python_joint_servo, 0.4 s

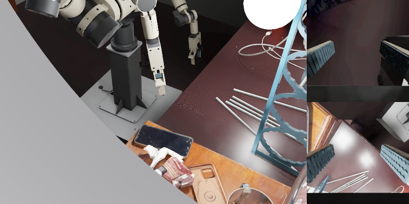R joints 104 47 119 120 118 -54 11, 461 -431 151, 12 8 -99, -60 80 0, 76. L joints -82 -89 109 -100 26 43 -29, 241 438 -404, 14 2 -99, -1 -100 -2, 76. Base. Camera 873 -1192 916, -36 62 -70, 87 50 0
right.servo_j([1.810, 0.817, 2.075, 2.095, 2.061, -0.940, 0.200])
right.gripper.move(0.076)
left.servo_j([-1.435, -1.562, 1.902, -1.752, 0.460, 0.753, -0.500])
left.gripper.move(0.076)
base.move(0.000, 0.000, 0.000)

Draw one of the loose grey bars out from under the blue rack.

base.move(0.017, 0.008, 0.004)
